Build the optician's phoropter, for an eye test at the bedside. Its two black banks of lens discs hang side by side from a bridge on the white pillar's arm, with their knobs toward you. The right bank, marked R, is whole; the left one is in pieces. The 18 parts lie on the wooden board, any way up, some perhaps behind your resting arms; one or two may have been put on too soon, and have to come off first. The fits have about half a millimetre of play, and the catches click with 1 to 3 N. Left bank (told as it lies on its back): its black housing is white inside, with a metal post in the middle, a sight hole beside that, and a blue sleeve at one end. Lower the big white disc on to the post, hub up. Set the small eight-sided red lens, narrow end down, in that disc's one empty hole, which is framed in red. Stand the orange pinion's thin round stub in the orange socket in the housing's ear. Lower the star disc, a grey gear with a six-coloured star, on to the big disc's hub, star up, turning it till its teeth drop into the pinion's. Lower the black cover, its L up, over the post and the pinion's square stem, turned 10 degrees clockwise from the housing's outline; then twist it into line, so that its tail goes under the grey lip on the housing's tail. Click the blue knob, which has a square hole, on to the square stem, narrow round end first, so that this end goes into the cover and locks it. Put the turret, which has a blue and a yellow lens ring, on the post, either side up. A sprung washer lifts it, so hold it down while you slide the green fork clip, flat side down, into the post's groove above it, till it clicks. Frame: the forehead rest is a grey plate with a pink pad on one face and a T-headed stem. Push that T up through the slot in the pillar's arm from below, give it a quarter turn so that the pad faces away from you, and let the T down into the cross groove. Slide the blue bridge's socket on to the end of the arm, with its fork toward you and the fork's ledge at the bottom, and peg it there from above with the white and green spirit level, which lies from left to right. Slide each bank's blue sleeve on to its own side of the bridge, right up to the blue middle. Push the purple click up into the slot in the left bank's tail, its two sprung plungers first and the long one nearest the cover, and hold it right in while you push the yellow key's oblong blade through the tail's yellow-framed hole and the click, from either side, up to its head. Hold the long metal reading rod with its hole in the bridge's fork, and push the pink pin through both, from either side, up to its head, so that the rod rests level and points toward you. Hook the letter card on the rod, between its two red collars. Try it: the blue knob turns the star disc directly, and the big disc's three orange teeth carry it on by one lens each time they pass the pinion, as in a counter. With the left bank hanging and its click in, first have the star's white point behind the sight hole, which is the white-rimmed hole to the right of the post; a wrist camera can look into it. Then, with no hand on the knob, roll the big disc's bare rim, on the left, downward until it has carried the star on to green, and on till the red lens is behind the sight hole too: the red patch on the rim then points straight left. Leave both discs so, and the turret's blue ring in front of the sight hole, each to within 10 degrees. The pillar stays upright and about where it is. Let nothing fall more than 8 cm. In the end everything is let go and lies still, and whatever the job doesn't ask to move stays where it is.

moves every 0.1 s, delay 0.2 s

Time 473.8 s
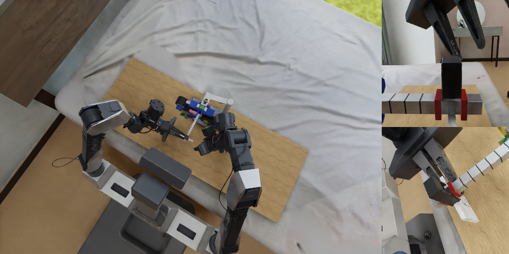C577 R506729282440580500569551552024 L495740293587526459456504410005

L500501500
L500503500499500501496
L500503500
L500504501
L500504501
L500505500499500500496
L501506500
L500508500
L500508500
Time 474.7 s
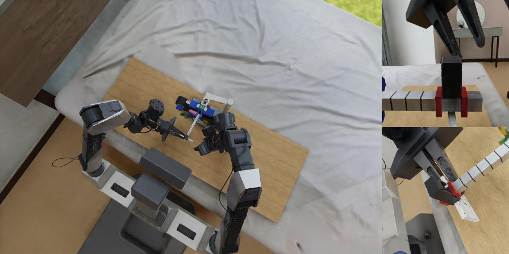C577 R506729282440580500569551552024 L495741293587525458456504410005

L500507500
L500507500
L500507500
L500506500
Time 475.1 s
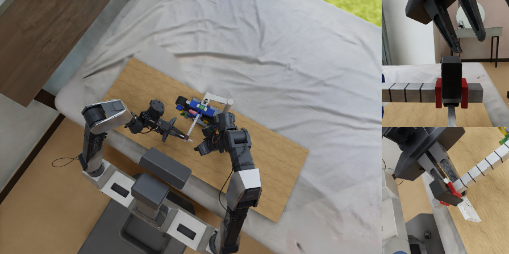C577 R506729282440580500569551552024 L495742293587525458456504410005

L500505500
L500504500
L500503500
L500502500
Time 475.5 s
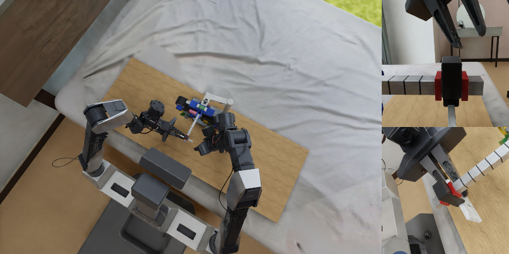C577 R506729282440580500569551552024 L495744293587525458456503410005

L500502500
L500502500
hold
hold
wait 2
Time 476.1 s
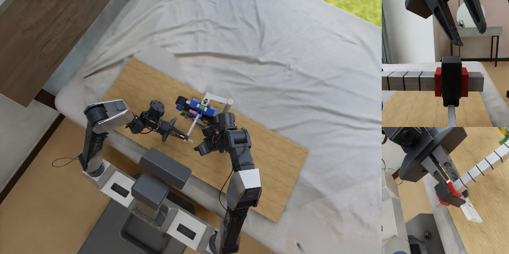C577 R506729282440580500569551552024 L494745293587525458456503410005

L500500500500500500514
L500500500500500500508
L500500500500500500505
hold
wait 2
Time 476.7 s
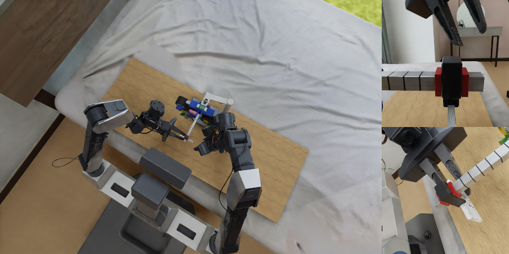C577 R506729282440580500569551552024 L494745293587525458456503410013

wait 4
R511499502506501503500 L493497503
R522498504512501506500 L486494507
R538498506519502508500 L476493515501498500500
R546496509525503508500 L470491520502497499500
R554498509529504506500 L465497530504492500500
R557498509532504505500 L464502538506487500500
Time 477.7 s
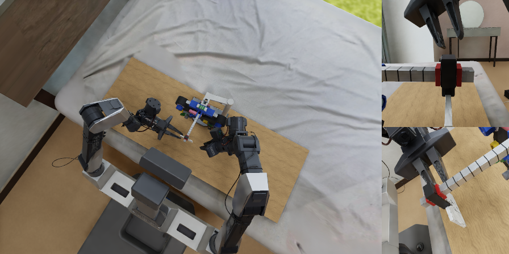C577 R512730284434574509563548561024 L490744295587525457455502411013

R556499508531504502500 L462511547508482501500
R553501507530504499500 L461518552509480502500
R543502506524504497500 L460521552509479503500
R535504504519504497500 L460523551508479503500
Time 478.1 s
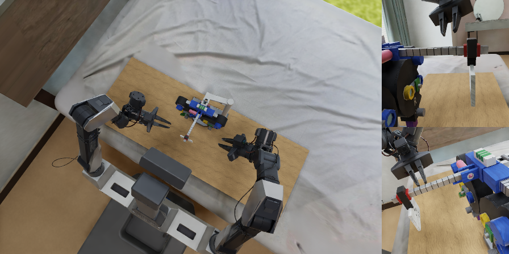C577 R533729289428555542560519578024 L475746310593528475471511405013

R520501502511502498500 L466520542506483503500
R509501500503501499500 L472518534504486503500
R502499500 L484511519502492502500
L493506507500497502500
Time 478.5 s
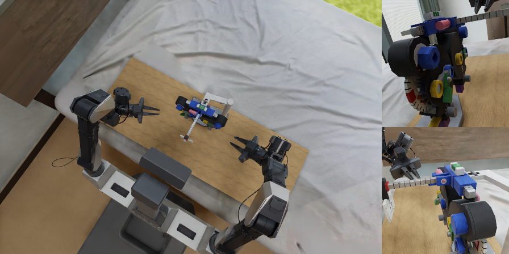C577 R544731290431546556563500578024 L462752327595531501494522403013

L499502501
hold
hold
L500498501
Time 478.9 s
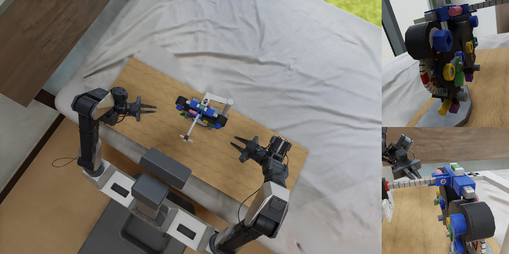C577 R544731290431546556563500578024 L459755330594534505498521402013

hold
hold
hold
hold
hold
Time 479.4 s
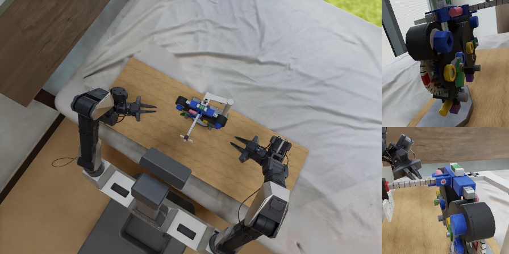C577 R544731290431546556563500578024 L459754330594533506498522402013

hold
hold
hold
hold
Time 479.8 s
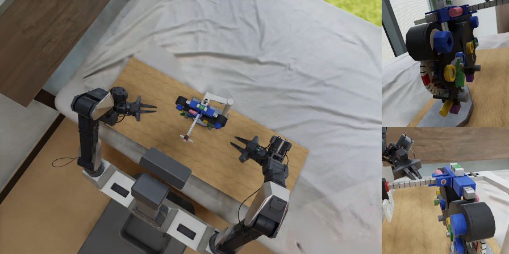C577 R544731290431546556563500578024 L459754330594533506498522402013

hold
hold
hold
hold
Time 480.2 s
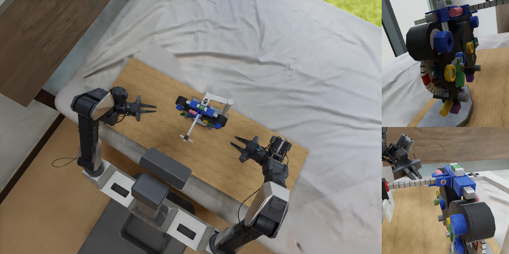C577 R544731290431546556563500578024 L459754330594533506498522402013

hold
hold
hold
hold
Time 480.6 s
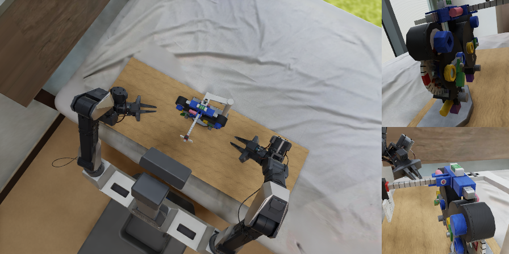C577 R544731290431546556563500578024 L459754330594533506498522402013

done
